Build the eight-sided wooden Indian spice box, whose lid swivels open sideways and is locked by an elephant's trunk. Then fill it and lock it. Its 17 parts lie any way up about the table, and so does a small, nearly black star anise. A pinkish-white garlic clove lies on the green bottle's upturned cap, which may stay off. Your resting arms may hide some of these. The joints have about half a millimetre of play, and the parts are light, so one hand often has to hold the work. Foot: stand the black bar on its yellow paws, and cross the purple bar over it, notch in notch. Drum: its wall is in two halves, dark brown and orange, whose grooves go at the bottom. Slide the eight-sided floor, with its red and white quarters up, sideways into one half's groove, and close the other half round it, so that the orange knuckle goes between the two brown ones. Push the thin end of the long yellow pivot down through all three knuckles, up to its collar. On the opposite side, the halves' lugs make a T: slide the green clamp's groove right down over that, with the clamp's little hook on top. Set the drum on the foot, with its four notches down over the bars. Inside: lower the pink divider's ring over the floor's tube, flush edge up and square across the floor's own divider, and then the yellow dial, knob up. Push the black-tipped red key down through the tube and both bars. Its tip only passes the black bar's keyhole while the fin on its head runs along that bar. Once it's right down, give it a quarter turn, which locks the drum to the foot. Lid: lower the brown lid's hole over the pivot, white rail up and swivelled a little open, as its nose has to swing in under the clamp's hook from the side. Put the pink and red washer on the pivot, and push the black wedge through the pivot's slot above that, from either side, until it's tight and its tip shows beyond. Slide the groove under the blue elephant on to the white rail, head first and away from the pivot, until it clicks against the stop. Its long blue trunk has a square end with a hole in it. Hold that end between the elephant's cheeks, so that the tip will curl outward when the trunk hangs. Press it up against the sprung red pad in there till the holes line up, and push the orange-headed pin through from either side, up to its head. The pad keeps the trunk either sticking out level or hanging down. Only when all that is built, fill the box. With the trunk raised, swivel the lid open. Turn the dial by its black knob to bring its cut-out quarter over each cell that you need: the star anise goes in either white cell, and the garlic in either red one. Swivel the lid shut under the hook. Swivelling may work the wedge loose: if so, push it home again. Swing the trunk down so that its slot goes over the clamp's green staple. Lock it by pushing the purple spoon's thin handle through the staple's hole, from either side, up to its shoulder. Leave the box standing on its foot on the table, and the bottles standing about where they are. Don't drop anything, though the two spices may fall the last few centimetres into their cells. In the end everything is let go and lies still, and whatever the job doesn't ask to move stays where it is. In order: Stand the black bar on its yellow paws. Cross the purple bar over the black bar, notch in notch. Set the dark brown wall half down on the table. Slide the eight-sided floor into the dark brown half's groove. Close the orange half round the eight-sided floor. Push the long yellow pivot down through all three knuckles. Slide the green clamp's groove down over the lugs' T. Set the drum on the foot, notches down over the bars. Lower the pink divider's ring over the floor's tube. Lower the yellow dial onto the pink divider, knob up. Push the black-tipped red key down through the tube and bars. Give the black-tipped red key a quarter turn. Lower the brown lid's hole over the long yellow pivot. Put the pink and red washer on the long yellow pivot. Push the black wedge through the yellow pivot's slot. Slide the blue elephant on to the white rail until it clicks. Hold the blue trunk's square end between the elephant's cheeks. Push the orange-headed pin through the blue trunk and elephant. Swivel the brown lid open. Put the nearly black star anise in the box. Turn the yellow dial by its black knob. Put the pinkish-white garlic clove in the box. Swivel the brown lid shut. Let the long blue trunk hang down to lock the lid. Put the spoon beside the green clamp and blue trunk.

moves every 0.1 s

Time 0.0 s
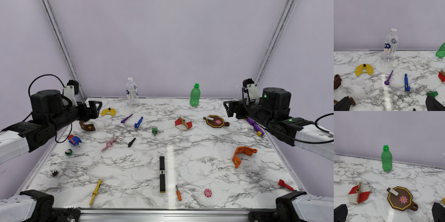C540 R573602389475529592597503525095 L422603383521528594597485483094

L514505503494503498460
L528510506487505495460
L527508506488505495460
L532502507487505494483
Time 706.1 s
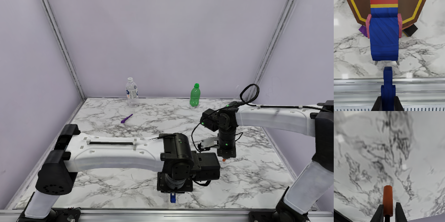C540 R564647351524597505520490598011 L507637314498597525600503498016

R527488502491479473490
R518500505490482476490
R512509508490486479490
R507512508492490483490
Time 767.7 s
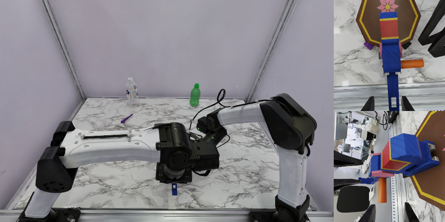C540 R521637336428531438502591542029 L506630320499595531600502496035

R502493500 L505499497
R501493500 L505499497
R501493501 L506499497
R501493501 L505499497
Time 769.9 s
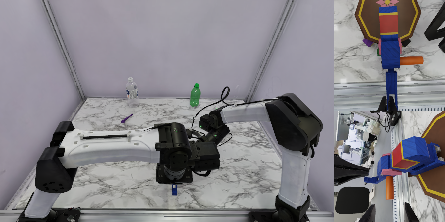C540 R522633337426532441502589546029 L506629318501596529600500498004

R521507503511503484500 L478459512498490483500
R523515503511503481500 L476455515498489480500
R523521503509504480500 L474463513498489482500
R527521506511506478500 L476468514497488480500
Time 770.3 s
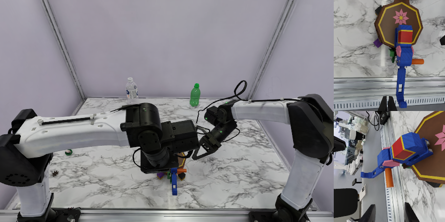C540 R527631338428546448512582556029 L498617321512595528599485507004

R530520508512508477500 L480475515496487478500
R533519512514510476500 L484490520495485477500
R535518515515512476500 L492497524494483475500
R534519516514513477500 L506511526494484476500
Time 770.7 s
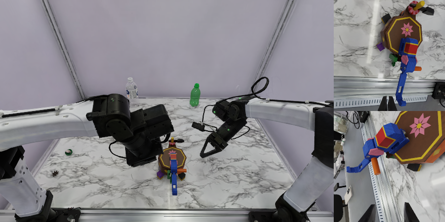C540 R535630341432563463529570565029 L490615326524593527593470522004

R532519515513513478500 L517522528495485477500
R528519514510512480500 L522524526496487480500
R526518514509512482500 L523527526496489482500
R526517515509513483500 L524525526497490482500
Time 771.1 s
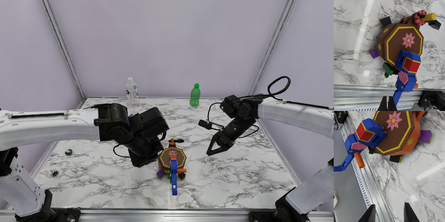C540 R542630344438575477544558569029 L492625333532591526585460535004

R527517515509513483500 L523531528497490484500
R522516513507511486500 L518525521497492488500
R525514515508513485500 L520527519498494490500
R530513518510516484500 L521528518499496491500
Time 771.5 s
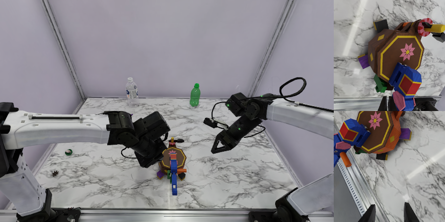C540 R547630346443582489555547569029 L497633338537589526579455542004

R536510520513519483500 L516522515500497492500
R539506522515521483500 L510516512500498494500
R541505523515523483500 L505505509500498495500
R541505524514524483500 L504499507500499495500
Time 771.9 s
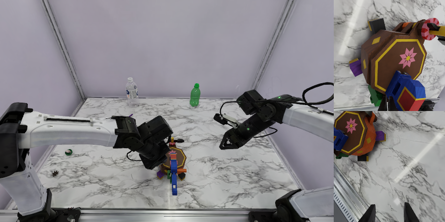C540 R556627350452587510570531564029 L500638340539588526577454543004

R542505524514525484500 L502501506500499496500
R543503524514526484500 L501501506500499496500
R541502522514525486500 L500502505500499497500
R538501521513523487500 L499501503
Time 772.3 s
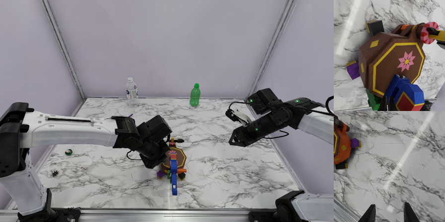C540 R566624353464588530584517552029 L500639341541588526576452544004

R533502519511521489500 L500498501
R525506517507516491500 L501497500
R522507516506515492500 L500498499
R520507515506513493500 L499498499
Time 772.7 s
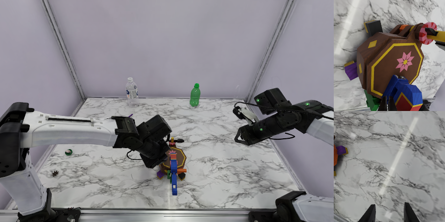C540 R572622355471587540590510543029 L500639341542587526575451544004

R520506514506513493500 L499498499
R519504514506512493500 L499498499
R518504514506512493500 L499498499
R518505514506512493500 L499498499
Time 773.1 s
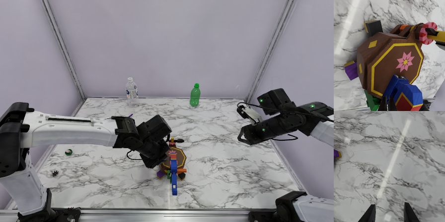C540 R575621355476586545592506538029 L500639341542587526575451544004

R518504514506512494500 L499498499
R516505513505511494500
R513506513504509495500
R510508513503507495500
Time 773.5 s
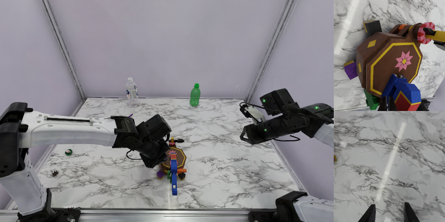C540 R577620356479585548594504534029 L500638341542587526575450544004

R509509512502507495500
R509509512502506495500
R509509512502506495500
R507508511502505496500
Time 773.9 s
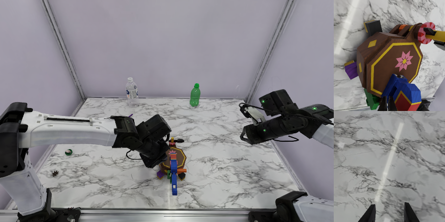C540 R578621357481585549595502532029 L500638341542587526575451544004

R506505509502504497500
R504501506502503498500
R502499503
hold
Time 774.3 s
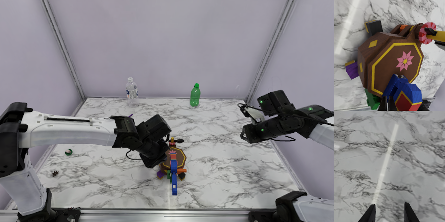C540 R579622359485584552596499528029 L500638341542587526575451544004

hold
R499500498
R499500498
R499500498
R499500498
R499500498
R499500498
R499500498
R499500498
L515500497
L529500493
L529499494
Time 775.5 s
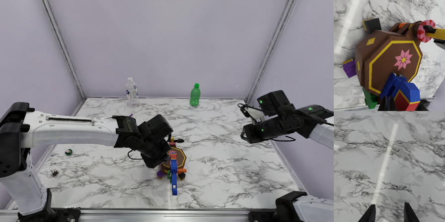C540 R579622359486585551596499528029 L503638340542587525575451545004

L538500499
L539501505
L546500513
L547501519
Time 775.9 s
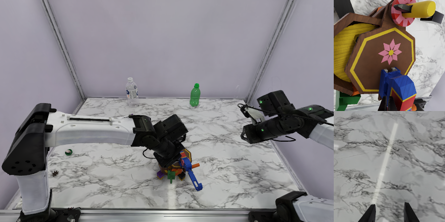C540 R579622359486585551596499528029 L514638342542587525575451545004

L542501523
L539501527
L527502519
L520503523
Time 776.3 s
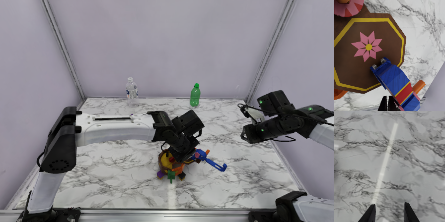C540 R579622359486585551596499528029 L526637346543587525574450545004

L512504525
L514502529
L511504526
L507506521
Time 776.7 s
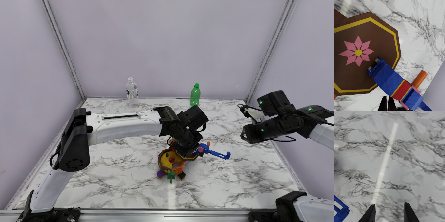C540 R579622359486585551596499528029 L530637352543587526574450545004

L505506518
L505505514
L504505516
L504506516
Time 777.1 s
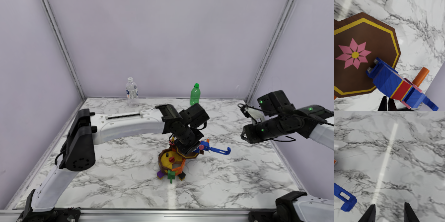C540 R579622359486585551596499528029 L531637354542587526574451545004

L504505517
L504505518
L504505518
L504505517
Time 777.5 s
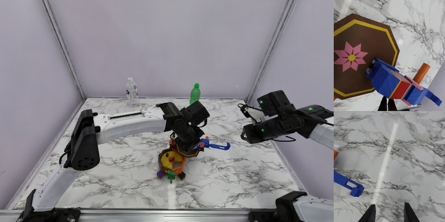C540 R579622359486585551596499528029 L532637357542587526574451545004

L503506515
L502507511
L501506509
L502506509
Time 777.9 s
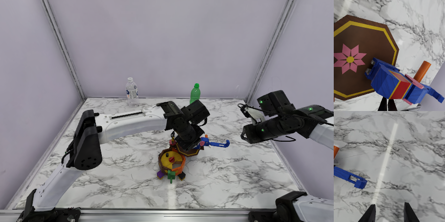C540 R579622359486585551596499528029 L532637358542587526575451545004

L502505509
L502505509
L501505508
L500504506
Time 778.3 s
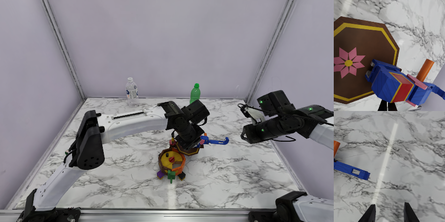C540 R579622359486585551596499528029 L532638360541587526575451545004

L500501503
hold
L501498499
L501498499
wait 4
L499496494
L497493490
L493485487
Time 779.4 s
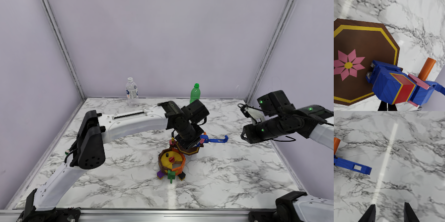C540 R579622359486585551596499528029 L532639360541587526575452545004

L488477485
L476467491501500501500
L465458500502500501500
L458464509503500503500
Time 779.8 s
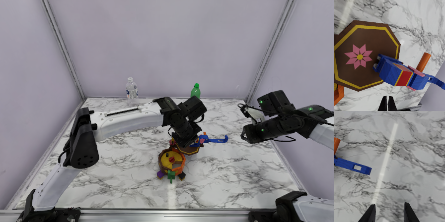C540 R579622359486585551596499528029 L528632359541588526576452544004

L453476521503499505500
L451490528503499507500
L461499520502500507500
L462501516502501507500
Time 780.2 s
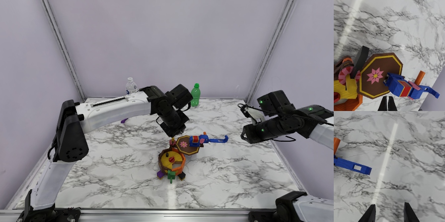C540 R579622359486585551596499528029 L516629368536589529577454545004

L462497514502502506500
L457493517503502506500
L464490516503501504500
L462491515503501505537
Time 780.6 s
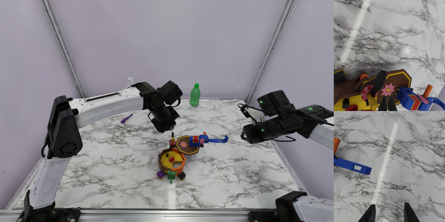C540 R579622359486585551596499528029 L506629375532590530579458544011

L461495512502502506537
L455498513502502507523
L461497511502502506500
L460495510502502505500
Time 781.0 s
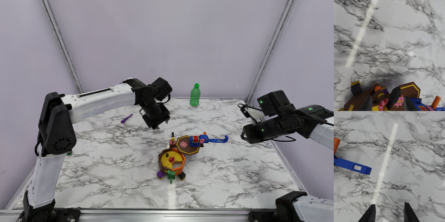C540 R579622359486585551596499528029 L495629380527591531581462544040

L460495509502502505500
L454498509501502506500
L462496507501502505500
L460497506501502505500
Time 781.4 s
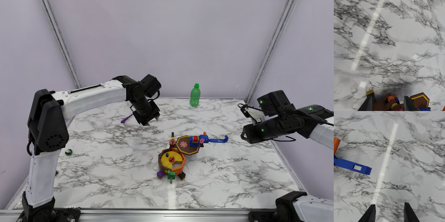C540 R579622359486585551596499528029 L484629385522592531583465543040

L459499503501503506500
L453501503500502507500
L461498503500502505500
L460498502500502505500
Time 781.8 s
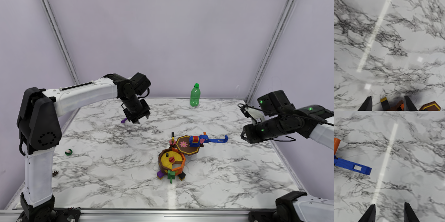C540 R579622359486585551596499528029 L472630388518593531585469543040

L458501498500503506500
L452503496499503507500
L460501497499502505500
L460500496499502505500
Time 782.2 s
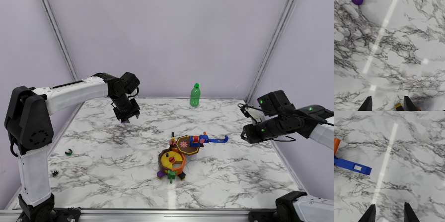C540 R579622359486585551596499528029 L460631390513594531587474543040

L459502493499503505500
L453505491498503506500
L461502492498502505500
L462501491498502504500
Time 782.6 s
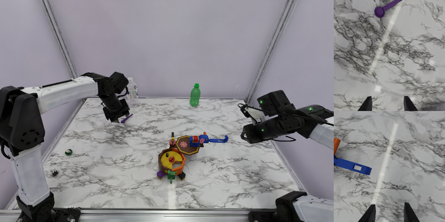C540 R579622359486585551596499528029 L448632390509595529588479543040

L461504487498503505500
L454507484497503505500
L462504486498503504500
L463503486498503504500
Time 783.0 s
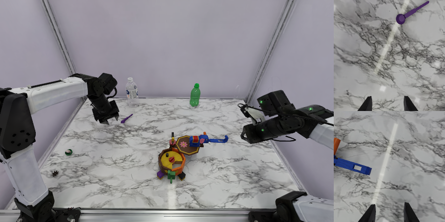C540 R579622359486585551596499528029 L436633388505596527589483543040

L464505483497504504500
L458508480496503505500
L465506482496502504500
L466507480496503503500
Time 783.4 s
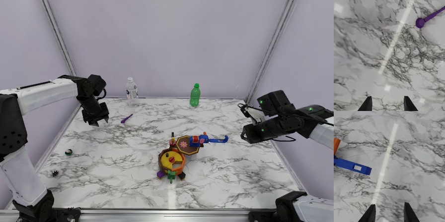C540 R579622359486585551596499528029 L425634386502597525590487542040

L465508476496504504500
L459511471495504504500
L467508476496503503500
L469508476496503503500
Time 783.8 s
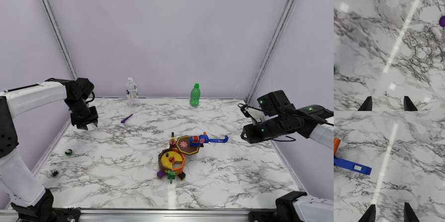C540 R579622359486585551596499528029 L413636381499598522591492542040

L470510472495504503500
L464513466494504503500
L471510471495503502500
L474510470495504501500
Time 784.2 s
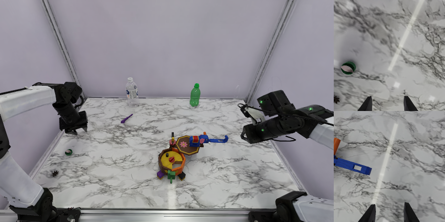C540 R579622359486585551596499528029 L403638375497598518591496541040

L475512467494504501500
L471516460493504501500
L477512467494503501500
L480512465494504500500
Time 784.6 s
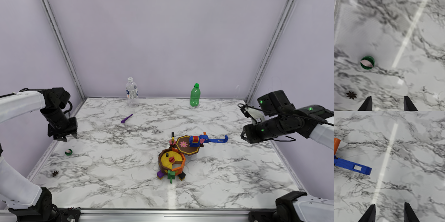C540 R579622359486585551596499528029 L394641367495599514592498540040

L481514463494505500500
L477518455492504500500
L483514462494503500500
L487514462494504499500
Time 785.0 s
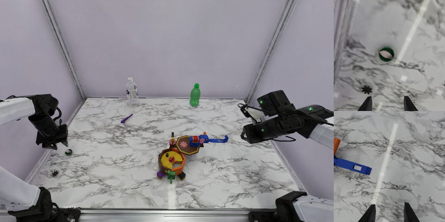C540 R579622359486585551596499528029 L387644358495599510592501539040

L489516460494505498500
L488518457493504498500
L490516460493504498500
L497512472495504498500
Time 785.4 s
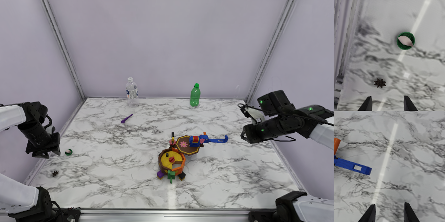C540 R579622359486585551596499528029 L382647349495600506593502537040

L500513475495504498500
L502515477495503498500
L502516477496502497500
L502515479496501498500
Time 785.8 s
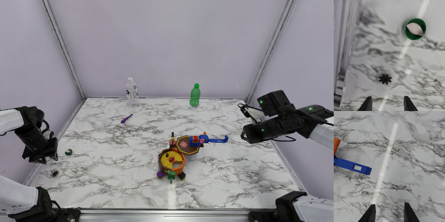C540 R579622359486585551596499528029 L381650344496600503594502535040

L502513483497501498500
L503512485498501498500
L502512485
L502512484
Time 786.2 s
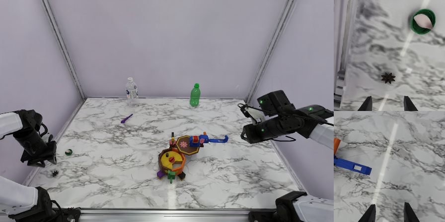C540 R579622359486585551596499528029 L380652342497600502594502535040

L503511485
L504510488
L505508490498501498500
L505507491498501498500
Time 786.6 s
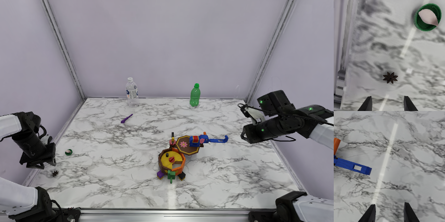C540 R579622359486585551596499528029 L380653341497600502594502534040

L505507491498500498500
L505507491498500498500
L505507491498500498500
L505506492
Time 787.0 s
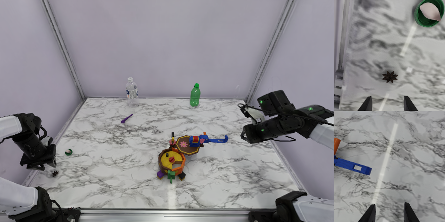C540 R579622359486585551596499528029 L381654340498600501594502534040

L503503495
L502500498
hold
hold
